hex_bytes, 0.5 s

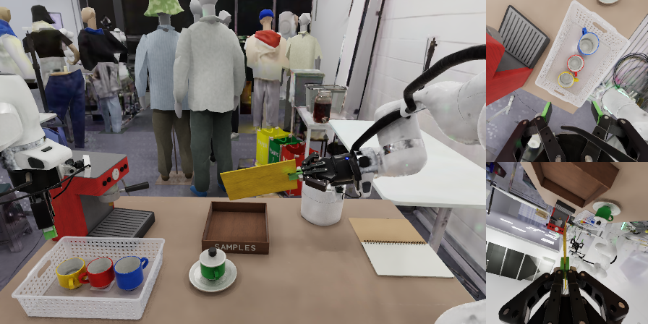R 145 378 775, -98 19 2, 6 41 -91, 4. L -433 427 584, 3 100 3, 53 1 -85, 82. Camera 624, 1 40 92, 100 -1 0

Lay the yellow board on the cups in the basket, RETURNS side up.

76B80DB4C7C48574F1FF96F777D7708048196DA017
